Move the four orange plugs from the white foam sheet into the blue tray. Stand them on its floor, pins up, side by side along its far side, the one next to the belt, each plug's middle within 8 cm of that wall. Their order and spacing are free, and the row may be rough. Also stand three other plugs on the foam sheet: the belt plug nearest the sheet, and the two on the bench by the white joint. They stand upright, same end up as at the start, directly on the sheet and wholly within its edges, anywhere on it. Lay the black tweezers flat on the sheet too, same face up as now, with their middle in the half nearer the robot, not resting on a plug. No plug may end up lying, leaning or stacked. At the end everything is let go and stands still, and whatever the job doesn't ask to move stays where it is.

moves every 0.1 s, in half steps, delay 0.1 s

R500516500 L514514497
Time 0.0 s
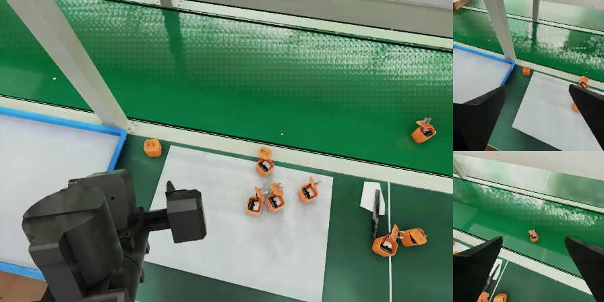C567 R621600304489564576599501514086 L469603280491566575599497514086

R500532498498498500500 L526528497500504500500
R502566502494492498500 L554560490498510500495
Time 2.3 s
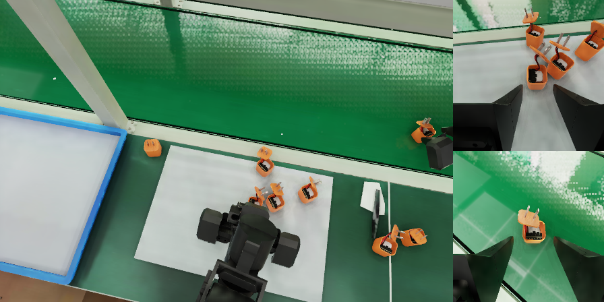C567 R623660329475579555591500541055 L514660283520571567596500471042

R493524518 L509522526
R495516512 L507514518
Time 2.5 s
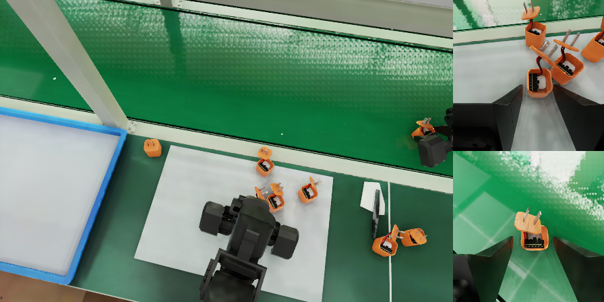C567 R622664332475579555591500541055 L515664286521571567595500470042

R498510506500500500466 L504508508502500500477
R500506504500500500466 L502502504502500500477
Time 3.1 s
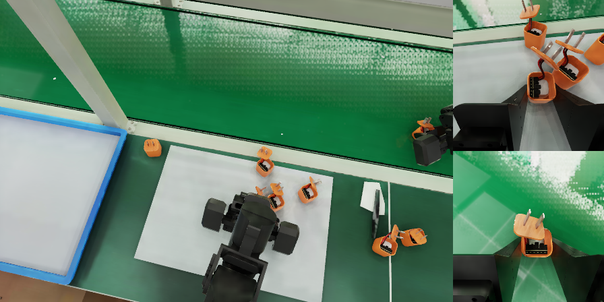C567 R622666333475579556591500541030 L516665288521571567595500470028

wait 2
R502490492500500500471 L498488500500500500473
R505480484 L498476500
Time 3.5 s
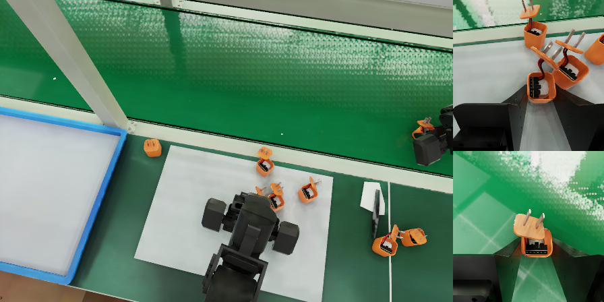C567 R622665333475579555591500541030 L516665288521571567595500470028

R488464462500496500490 L472468505500496500490
R472454445500492500490 L449464512500494500490
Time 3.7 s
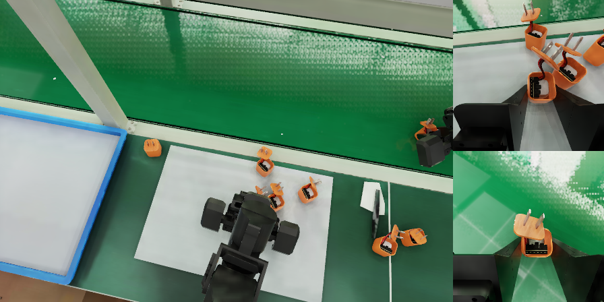C567 R622663331475579555591500541030 L515663288520571567596500471027

R433456427500486500490 L409466522500488500490
R408462420500482500490 L389468527502484500490
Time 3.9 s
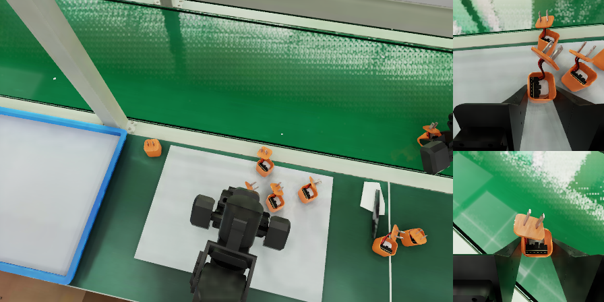C567 R618658324473579554590500544030 L508659290518572567597500474027

R390472419500478500490 L373474528502480500490
R388480421500476502490 L373476530502478500490
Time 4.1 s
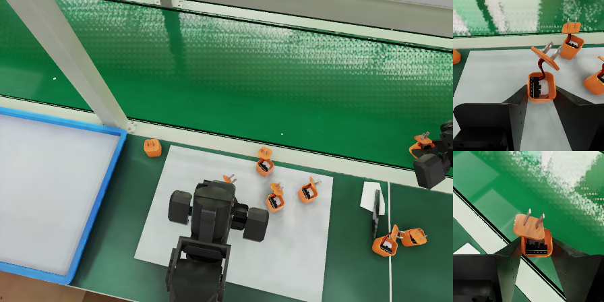C567 R608655316469579552586500551030 L496657292514571569598500480027

R385486425500474500490 L371480532500476500490
R383488427500472500490 L369484532500474502490
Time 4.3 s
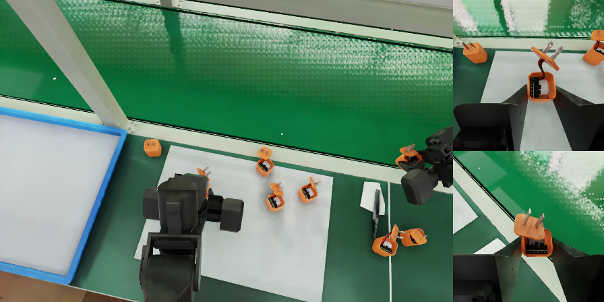C567 R597653309464579550581500558030 L483655295509571570599500488027

R379490427500468500490 L371488530500472500490
R381494429500468500490 L371488532500470500490
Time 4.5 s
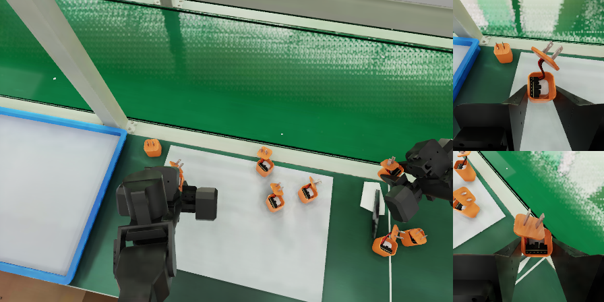C567 R585651301459579546575500566030 L470654299502571570600500498027

R379496431500466500490 L371490534502468500490
R379498433500466500490 L369490534502468500490
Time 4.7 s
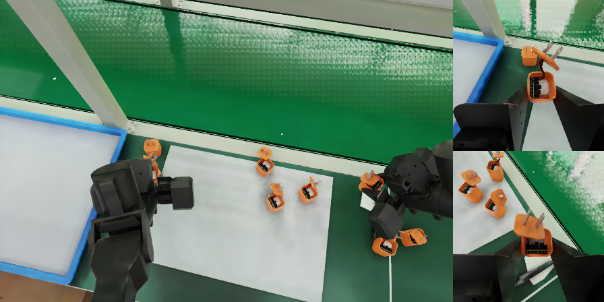C567 R573651294454579540566500575030 L458653302494571570600500508027

R379500435500468500490 L369494532500468500490
R377502437500468500490 L369494534500468500490
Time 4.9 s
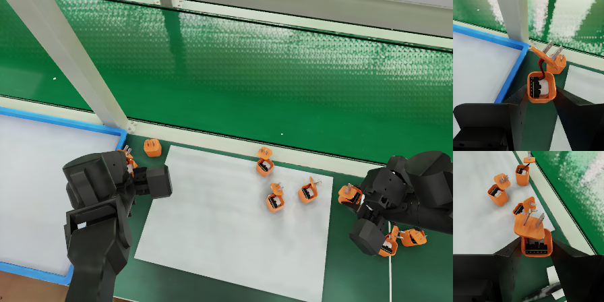C567 R561651288450579535557500582030 L445653305487571569598500519027

R375504438500468500490 L371498536500468500490
R377506441500470500490 L371498536502470500490
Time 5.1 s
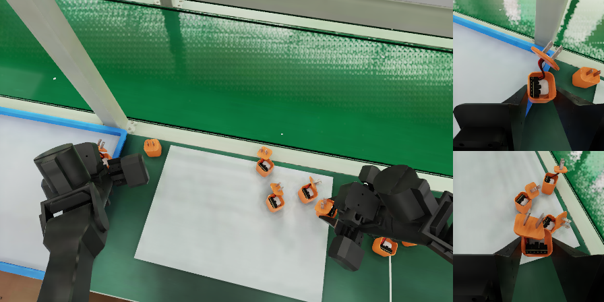C567 R548651281446579529547500588030 L432653309479572567595500530027

R375510442500472500490 L374500538502472500490
R375512444500472500490 L374504540500474500490
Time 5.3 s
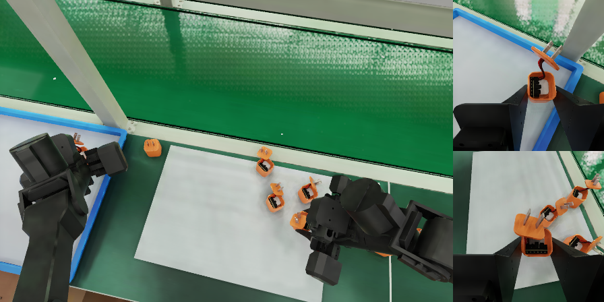C567 R536652275443579523537500593030 L419653313472571564592500540027

R373520446500474500490 L376510542500476500490
R376522450500478500490 L378512546502478500490
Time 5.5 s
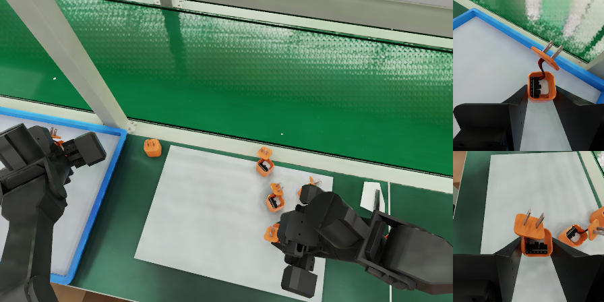C567 R523654270442579517528500596030 L406654317466571561588500548027

R386528459500484500490 L394520547502484500490
R398536469500488500490 L410524544500488500490
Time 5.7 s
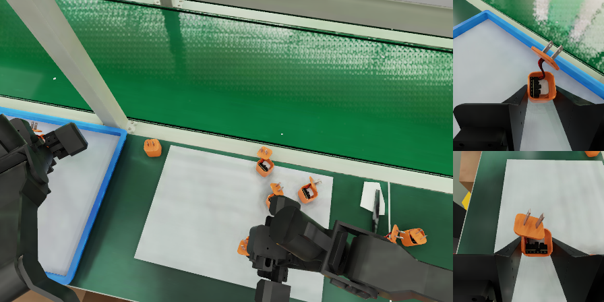C567 R511657265441579512521500598030 L394657321462571559584500554027

R429536483500492500490 L443526535500494500490
R456530494 L467522527500496500490
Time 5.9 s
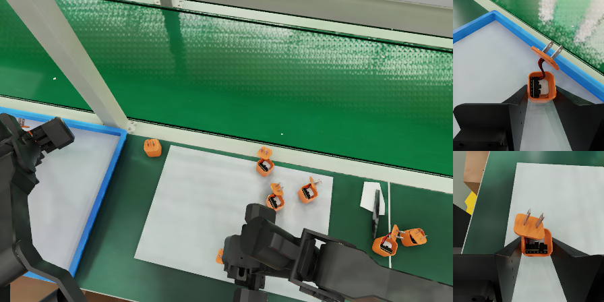C567 R502661262440580510517500599030 L386660325460572558582500557027

R478522501 L485514519
R484514503 L491508512
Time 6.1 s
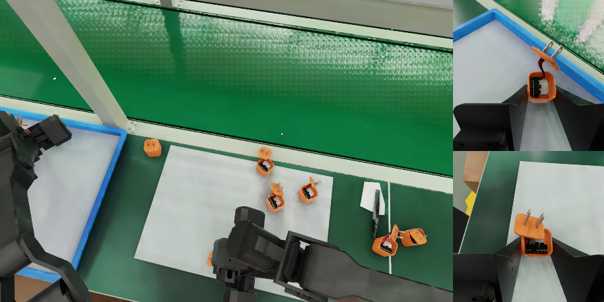C567 R498664261440580509516501599030 L383662328460572557582500558027

R492508502 L496502506
hold
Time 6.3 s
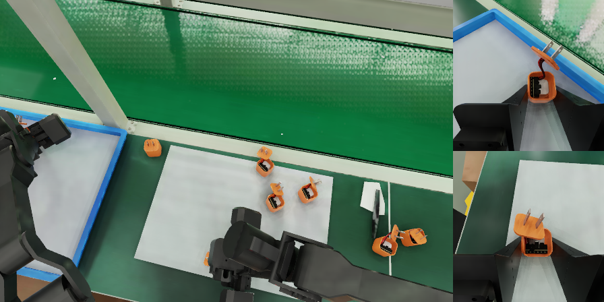C567 R497665262440580509516501599030 L383663329459571557581500558027

hold
hold
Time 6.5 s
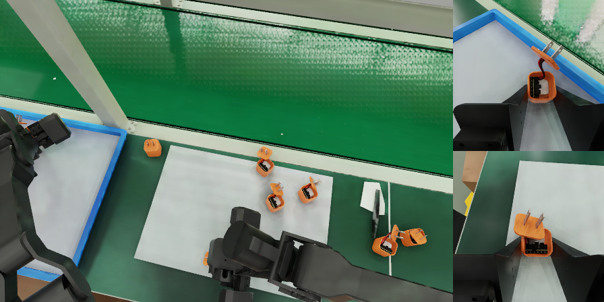C567 R497665262440579509516500599029 L382663329459571557581500558027

R500500500500498500522 L500498502500500502516
R500498500500498500522 L500498502500500500516
R504494500500500500521 L506492492500500500516
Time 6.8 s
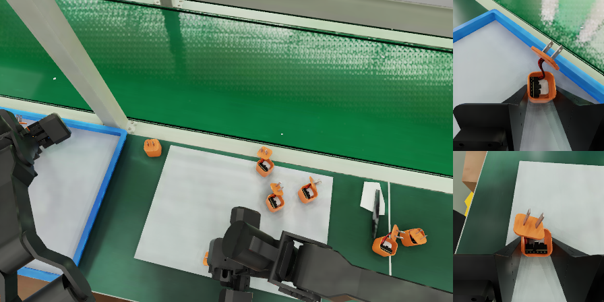C567 R497665262440580509516500599040 L383663329459571557581500558036

R508490500 L511482485
R520484497500504500500 L527466469500504500500
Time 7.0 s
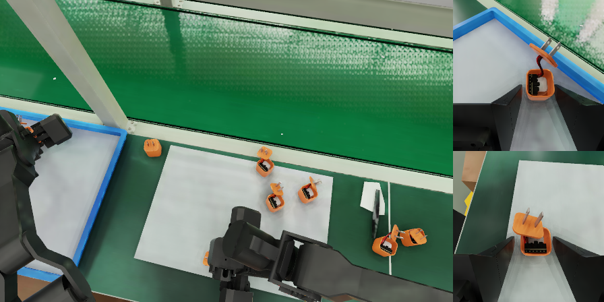C567 R497665262440580509516500599052 L384663328459572557581500558043

R528476495500508500500 L540450456500508500500
R544470494498518498500 L570446447498516498500
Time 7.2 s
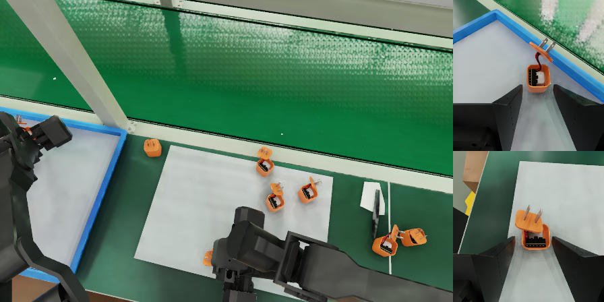C567 R500663261440580510517500598051 L386659324460572557582500557043

R558466493498524496500 L596452444494524498500
R574464493498536496500 L616466447494530498500
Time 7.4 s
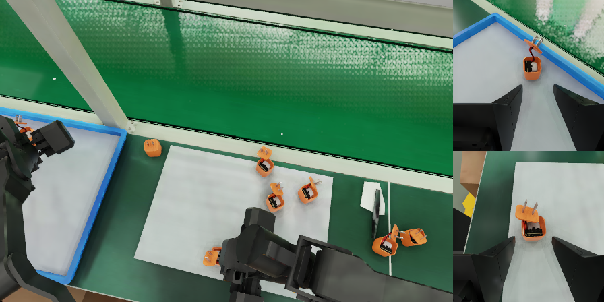C567 R504660261442580514524501597051 L394653319464573559585500552043

R582464492496544494500 L624474450494532498500
R588468492494552494500 L626480454494536498500
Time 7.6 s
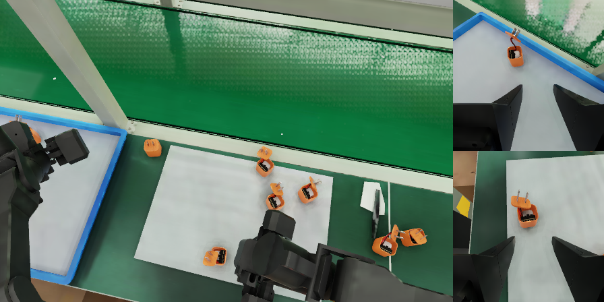C567 R512656260446581521537500593051 L405649314472574561590500543043

R590470494494556492500 L628482456492538498500
R586474494494560494500 L628486458492540500507
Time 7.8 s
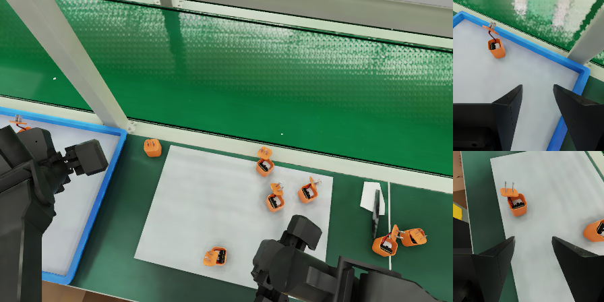C567 R520652259453583529553501585051 L418647309480576562595500531043

R584476494492560494500 L628490460494540500507
R584480494492560494505 L630494462494544500508
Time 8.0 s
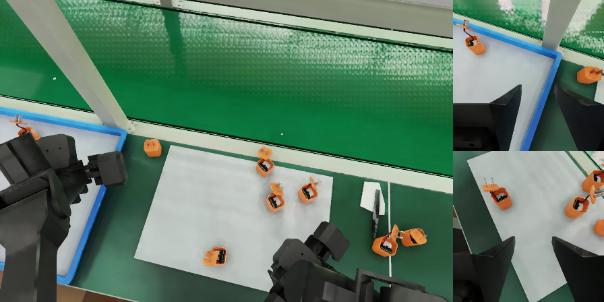C567 R529649258462585537570500571051 L431646305489578562599500517048

R582480494492560496505 L630496462494546500500
R584484496490560496505 L633498464496550502506
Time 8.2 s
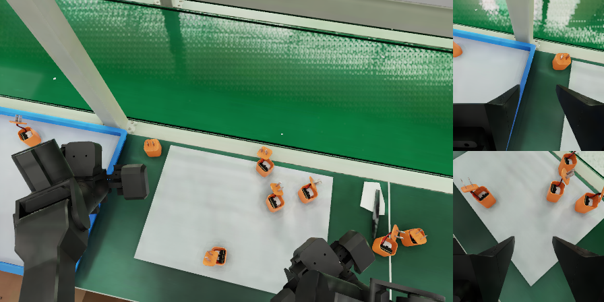C567 R537647258472586542584500555054 L444645301499579562600500502052

R584486496490560496500 L633500466496552502500
R588488498490560498500 L633502466496554502505
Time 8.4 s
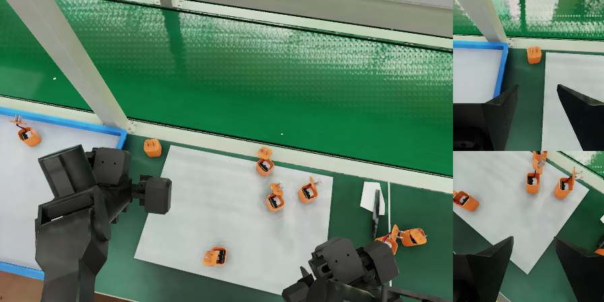C567 R545645257483588544593500536055 L457645298510580560599500484055

R590490498490560500500 L633502468496556502500
R592494500490558500500 L633504468498558502500
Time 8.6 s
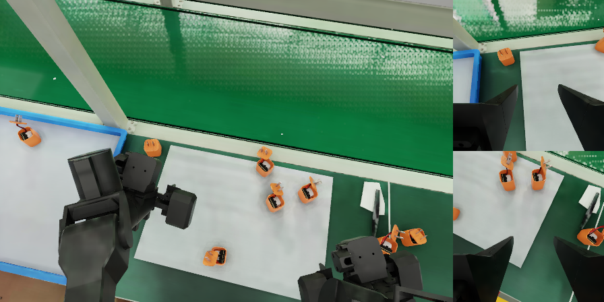C567 R553644257493589545599500516055 L470645295521581555594500465057

R594498502490554500500 L633508468498558502500
R592506502492546500500 L633510470498556502500
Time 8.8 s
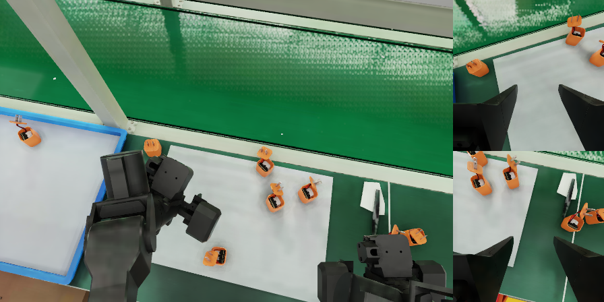C567 R562643257502591543600500495055 L484645292531581549585500447057

R586510504494540500500 L633512472498552504500
R572518507494530500500 L623514474498544502500
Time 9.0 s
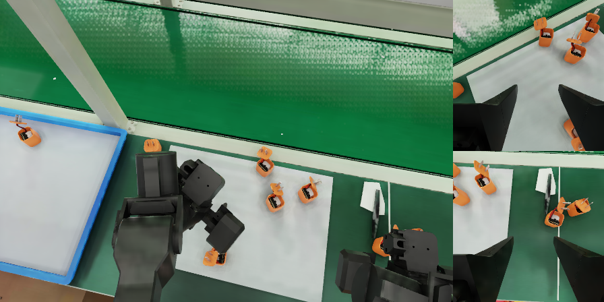C567 R571644258508591540598500480055 L497646289540582542573500431057

R556520509496522500500 L613516479498536502500
R536518506498512500500 L581514486498522502500
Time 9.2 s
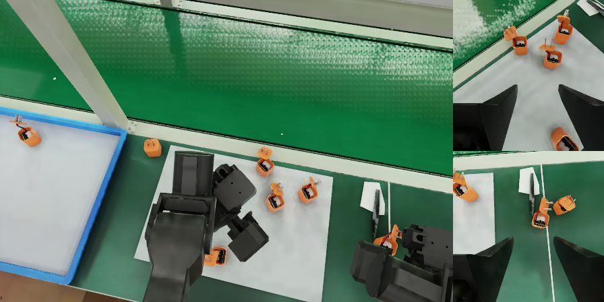C567 R578645259512592537595500470055 L509648286545582535562500421057

R522514505498506502500 L556508493500512500500
R510506502 L522504499
